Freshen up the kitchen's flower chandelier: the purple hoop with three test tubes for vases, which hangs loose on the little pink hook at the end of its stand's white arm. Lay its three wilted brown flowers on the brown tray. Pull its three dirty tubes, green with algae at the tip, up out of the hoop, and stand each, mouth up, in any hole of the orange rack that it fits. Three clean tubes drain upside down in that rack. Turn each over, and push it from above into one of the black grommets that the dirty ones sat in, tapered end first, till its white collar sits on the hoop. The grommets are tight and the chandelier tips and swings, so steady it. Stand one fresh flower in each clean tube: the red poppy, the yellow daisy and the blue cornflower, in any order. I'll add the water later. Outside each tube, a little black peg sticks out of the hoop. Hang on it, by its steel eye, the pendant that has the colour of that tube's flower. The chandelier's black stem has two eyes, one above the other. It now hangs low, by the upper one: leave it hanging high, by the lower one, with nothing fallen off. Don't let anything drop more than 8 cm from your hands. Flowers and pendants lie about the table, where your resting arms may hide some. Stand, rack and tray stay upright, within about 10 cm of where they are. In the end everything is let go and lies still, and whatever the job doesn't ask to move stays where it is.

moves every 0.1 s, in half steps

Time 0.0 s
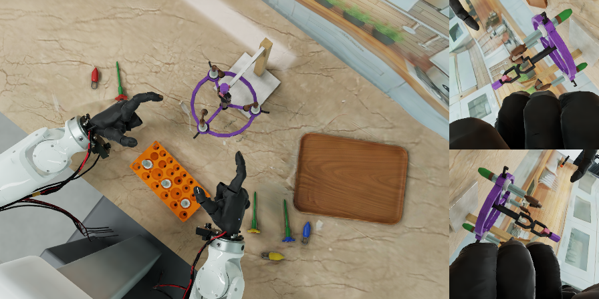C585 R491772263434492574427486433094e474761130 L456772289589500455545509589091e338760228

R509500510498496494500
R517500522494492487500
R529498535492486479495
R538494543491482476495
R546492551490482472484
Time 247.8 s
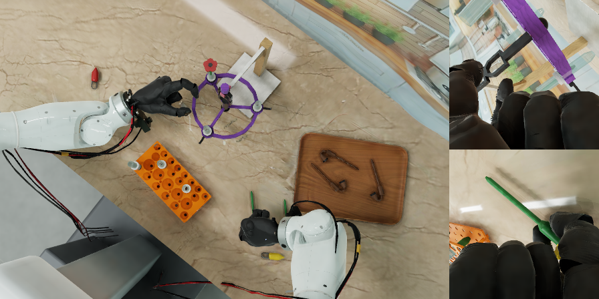C585 R518820232500599514600500494009e531714179 L478781305589499455545500589026e357747278

hold
hold
hold
R500480500498502501494
R499458502497504503494
R498446513495512510494
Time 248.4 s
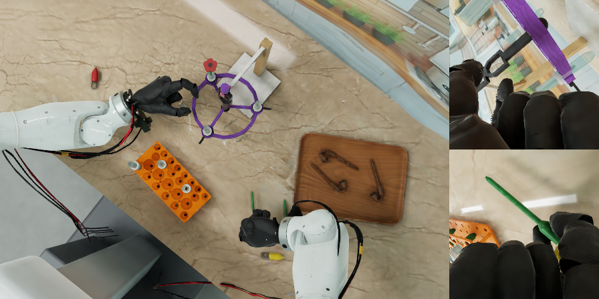C585 R518815232499599512600502491009e532712177 L478781305589499455545500589026e357747278

R496444522492520515494
R497450532490526517494
R497456538491528519494
R497466540489528520494
R493472540489526520494
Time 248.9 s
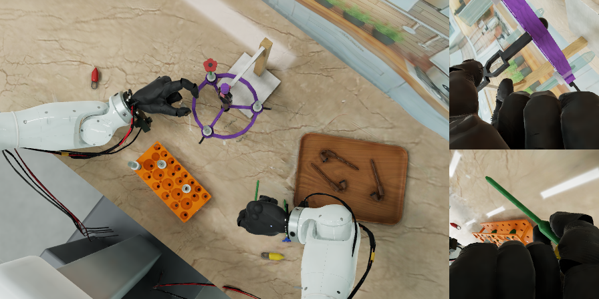C585 R516803240483599504593517467009e532711178 L478781305589499455545500589026e357747278

R491474540489526520494
R491474540490528522494
R491476540489528520494
R490478538487528520494e494504516
R491478540488526522494e494506516
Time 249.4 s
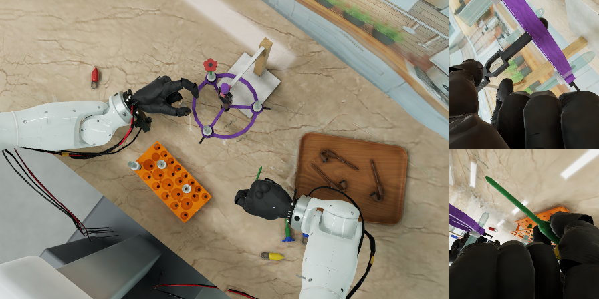C585 R514796250464593500576529442009e531713180 L478781305589499455545500589026e357747278

R494480537487524518494
R491476540489526520494
R489474541489526520494
R490472538488526522494
R490470536488526522494
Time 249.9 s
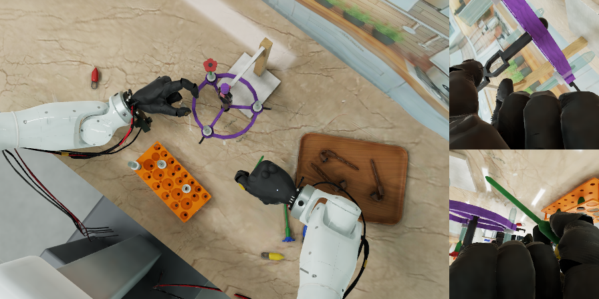C585 R512789261447585500553533422009e530715181 L478781305589499455545500589026e357747278

R490470538486526523494
R490468538486524523494
R493466540488524522494
R495464541488524522494
R497464540486522523494
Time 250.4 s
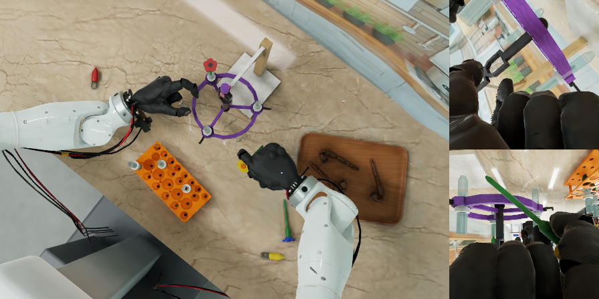C585 R511781271431572504526530408009e531714180 L478781305589499455545500589026e357747278

R498462542486522523494e502480514
R499460546488522522494e501474516
R500464544485520521494
R502462543486520523494
R503460545486520523494
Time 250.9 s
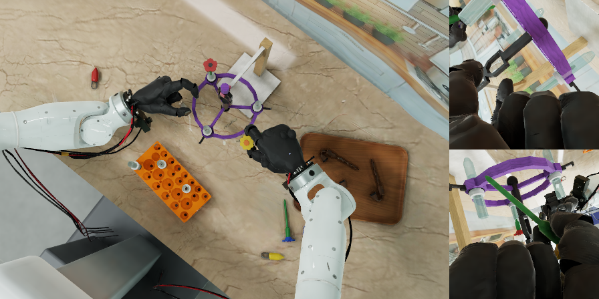C585 R512770283418556513499520402009e531710183 L478781305589499455545500589026e357747278

R505460546484520523494
R506460548486520523494
R508462548485520521494
R506464548486520523494
R508466548486520523494
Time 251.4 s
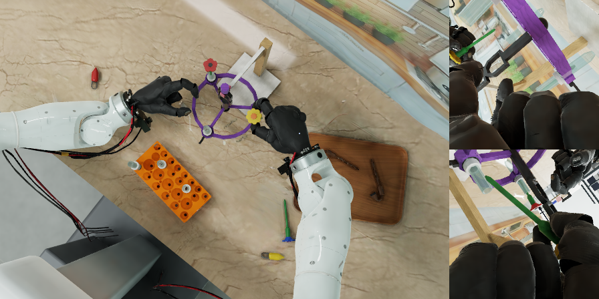C585 R514760296411539523476504403009e530706187 L478781305589499455545500589026e357747278

R507470546486520523494
R505476540489518520494
R503484530492512515494
R502490522493510510494
R504490520494508508494e499508498
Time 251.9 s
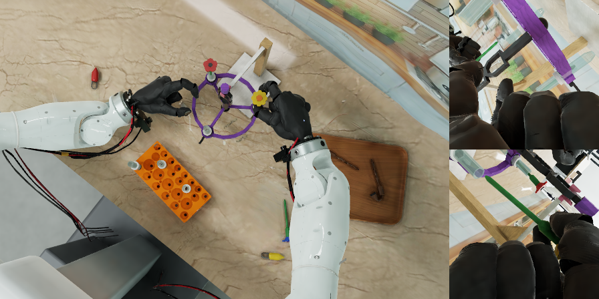C585 R516756304410528532464490407009e529705189 L478781305589499455545500589026e357747278

R501492512498504507494e501508498
R503500510498508507494
R505510509496508507494
R500512508496508509494
R503512510496508507494
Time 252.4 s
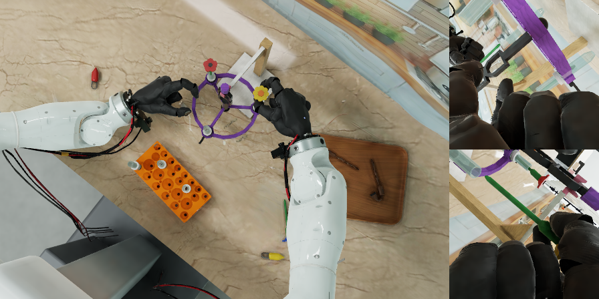C585 R517757306410523537459484410009e529707189 L478781305589499455545500589026e357747278

R500506506497504505494
R499502504
R501500502
hold
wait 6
R502502506504500499494
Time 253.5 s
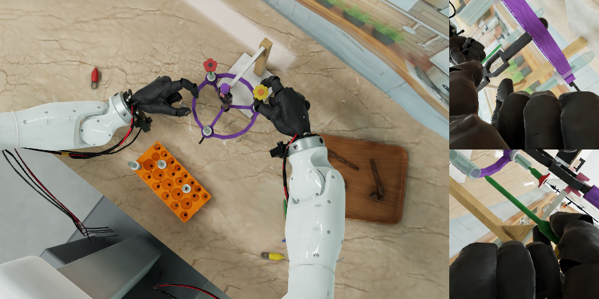C585 R517757307410522538458484411009e529707190 L478781305589499455545500589026e357747278

R503504510508498500494
R502510506506498500494
R501518502
R500518500
R500518500
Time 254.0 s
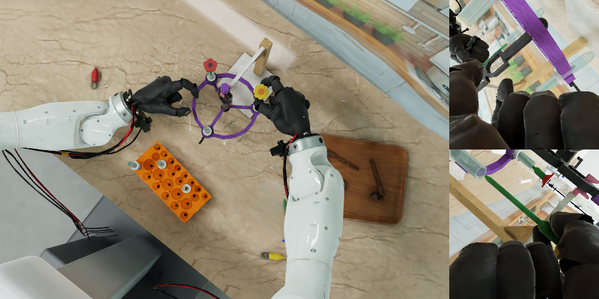C585 R517760308410521538459487410009e527711192 L478781305589499455545500589026e357747278

R500520500
R500522500
R499530498
R499538498
R499544498
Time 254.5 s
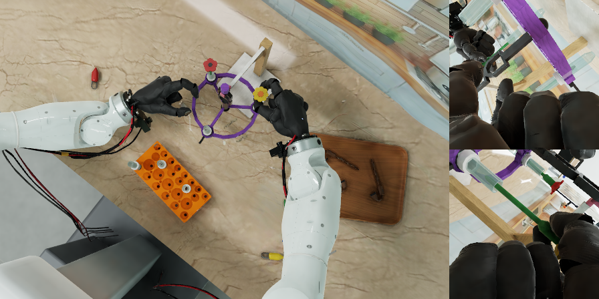C585 R517766308410521538459487410009e526714194 L478781305589499455545500589026e357747278

R499540498
R499534498
R500520500
R500518500
R499516498
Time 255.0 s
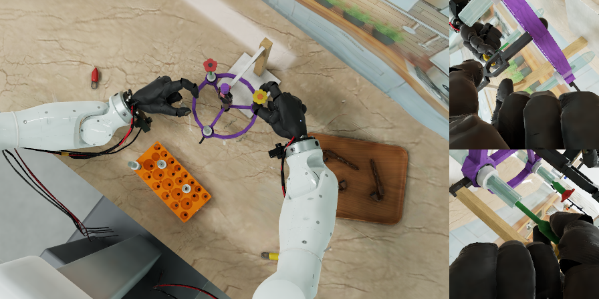C585 R517772308410521538459487410009e523719196 L478781305589499455545500589026e357747278

R499518498
R499518498
R499518498e493522498
R499518498e493522498
R504508501
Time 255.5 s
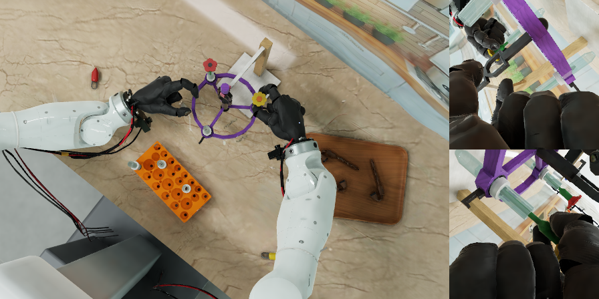C585 R517776307410521538459487410009e522722196 L478781305589499455545500589026e357747278

hold
hold
hold
hold
hold
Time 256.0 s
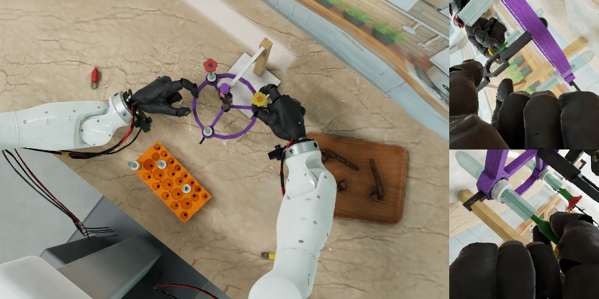C585 R518777307410521538459487410009e522723196 L478781305589499455545500589026e357747278

hold
hold
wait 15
R500500500500500500522
R500500500500500500522
R500500500500500500513
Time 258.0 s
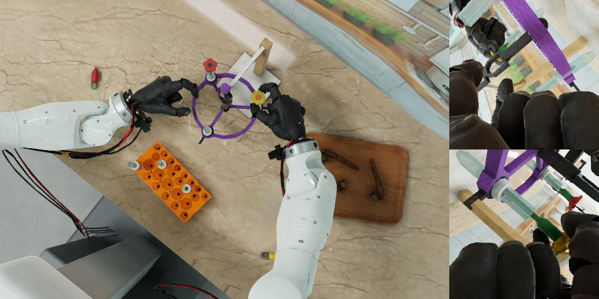C585 R517777307410521538459487410025e522723196 L478781305589499455545500589026e357747277

hold
hold
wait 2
R519496493 L483514499500498500500
R537490485 L465526495500494500500
R539482478494506500500 L448542492499492502500
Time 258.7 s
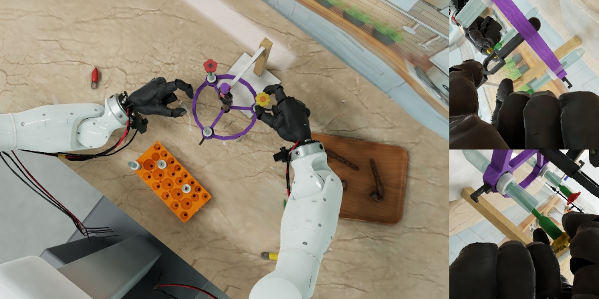C585 R521775305410521538459485410026e523721195 L474783305591499457543499591026e355747276

R530474475487512500500 L440546488499492502500
R517470479487508500500 L449540490
R503460474482512503500 L454540491498494501500
R494450466474518505500 L450540494500492500500
R486438460475518507500 L467530493
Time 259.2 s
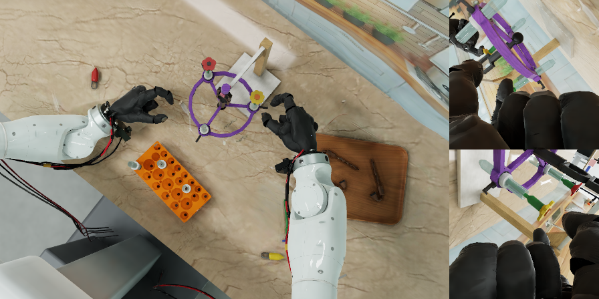C585 R524767299415526546448468421026e531709181 L461792303593499463537500593026e350748273

R483436463475518507500 L487512498
R479440464473518508500
R475442465473518508500
R473444466474520505500
R472446469476520505500
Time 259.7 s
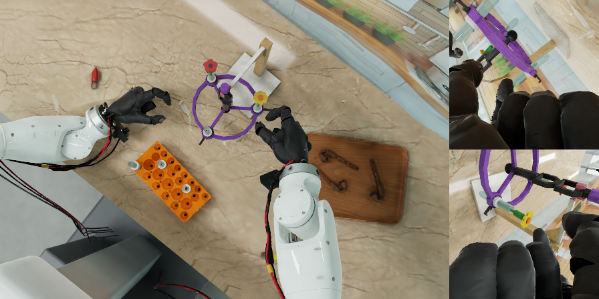C585 R519755290423534554437446444026e534696167 L461793303593500463537500593026e350748273

R471446471476520505500
R471452471476520505500
R465456473478520502500e498484486
R463464473477522500500
R456478477478522496500
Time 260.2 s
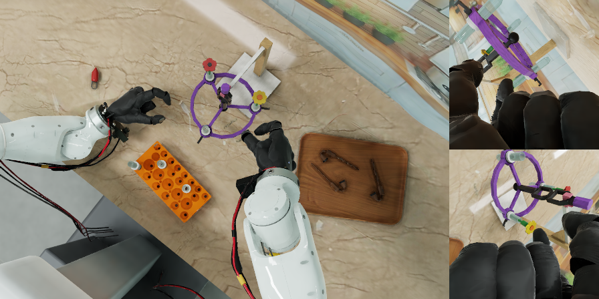C585 R512747282434545561430433473026e534691164 L460793303593499463537500593026e350748273

R453490480477522492500
R446518485480520487500
R447540488484518480500
R454564486487512477500e487478568
R465568487490506474500e483476570
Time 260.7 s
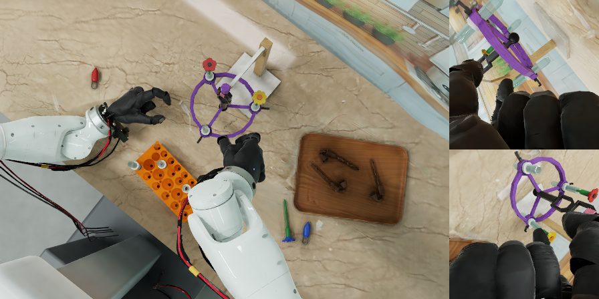C585 R502755279454562564418442497026e532689177 L460793303593499463537500593026e350748273

R481562485489504476500
R487562483490500480500
R496570478491498478500
R500576473491498478500e486506544
R507572467490496480500e487498535
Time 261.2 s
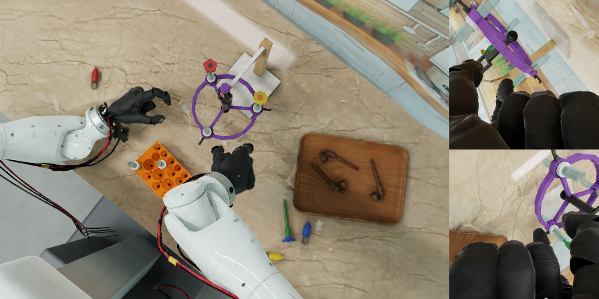C585 R501771274468573560409460502026e529689188 L460793303593499463537500593026e350748273

R520562461488494479500
R526560459488494479500
R513540473492496488500
R518534468491496490500e494492508
R532536459490494486500e495486506
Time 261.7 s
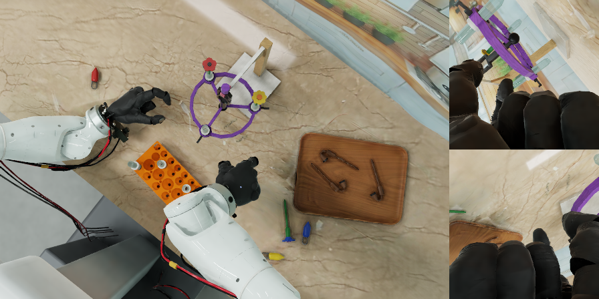C585 R506782266477582553404473500026e528690191 L460793303593499463537500593026e350748273

R538544451487494485500
R522528469491498490500
R525526466490498493500
R537530456488494489500
R546536445486494487500e501486496
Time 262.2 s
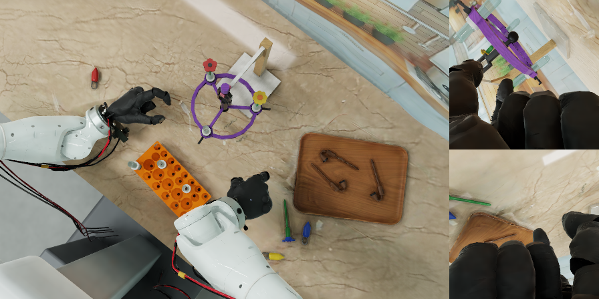C585 R514790257483588544402482498026e529690190 L460793303593499463537500593026e350748273

R527522463490496495500e495482506
R528516467491496492500
R538522458489494491500
R546532445485496490500
R531518464490498493500
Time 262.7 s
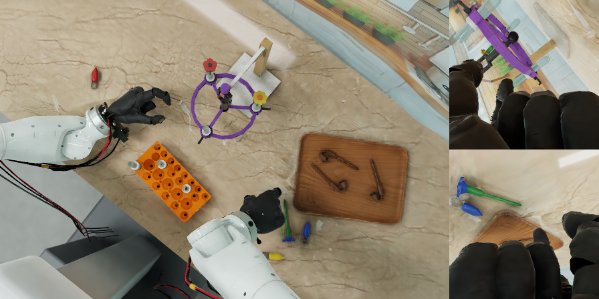C585 R523796247487593535401488495026e529688189 L460793303593499463537500593026e350748273

R532518466490498493500
R542522457487496491500e497490503
R551528446485496492500e497488503
R532514468492496494500
R532516468491498492500
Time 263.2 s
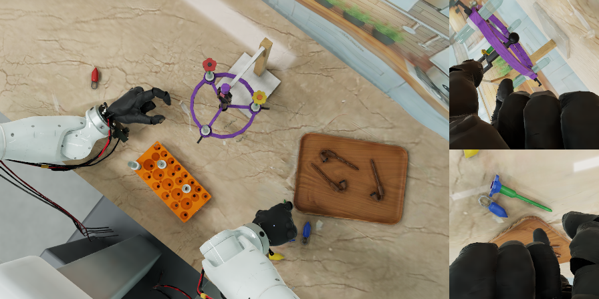C585 R531801238492596526400493493026e529687189 L460793303593499463537500593027e350748273

R536520465490496493500
R536524458488498493500
R531520464490498495500
R519512478493498496500e495498512
R514512483495500497500e494500516
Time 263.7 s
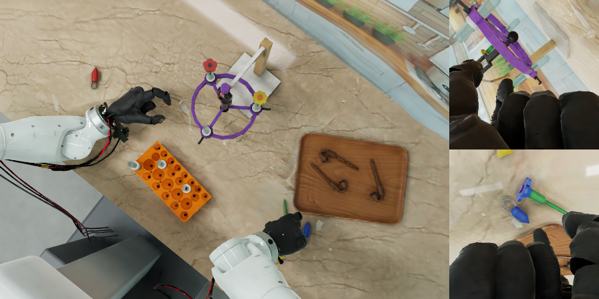C585 R537806231495598519400497491026e528687190 L460793303593499463537500593027e350748273

R514512490495500497500
R515514485494500495500
R511512486494500495500
R511512486
R512512490495500497500
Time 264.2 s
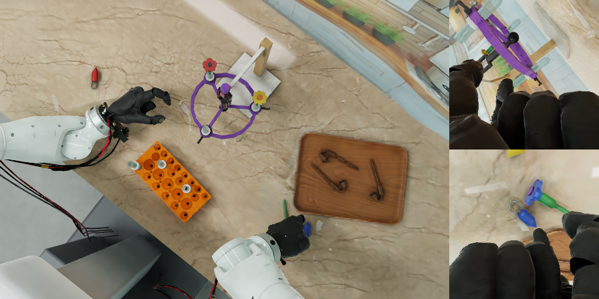C585 R540809229498599516400499491026e528689192 L460793303593499463537500593027e350748273

R509512489
R507510490
R506506492
R505502494e496498509
R503500495e496496507
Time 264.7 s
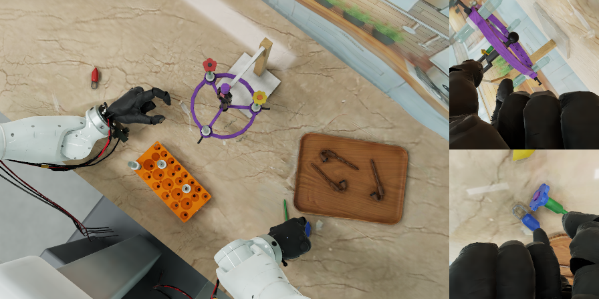C585 R541810227498599514400499491026e527690193 L460793303593499463537500593027e350748273

hold
hold
hold
hold
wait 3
R499516502
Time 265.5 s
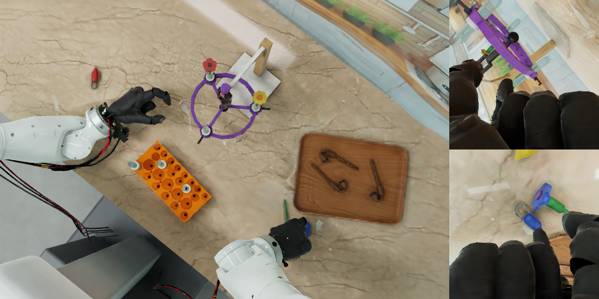C585 R541811227499599514400500491026e527690193 L460793303593499463537500593027e350748273

R499528504498500499500
R499532504
R500522506
R499518504
R497516505
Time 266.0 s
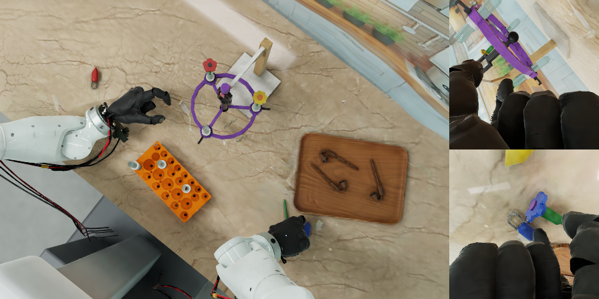C585 R541816228499599513400500491026e526695196 L460793303593499463537500593027e350748273

R499516502501502502500
R499516504
R499516504
R497514503
R498510501
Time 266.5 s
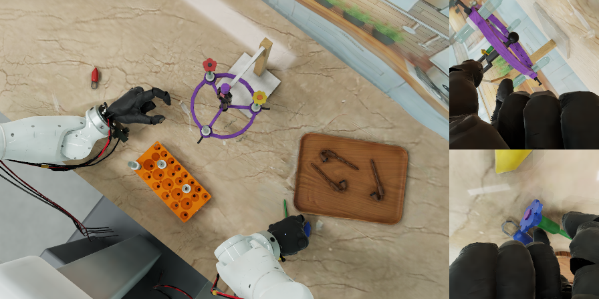C585 R541820228499599513400500492026e526698197 L460793303593499463537500593027e350748273

R499504502
hold
hold
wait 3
R501502502500500500473
R501500502500500500473
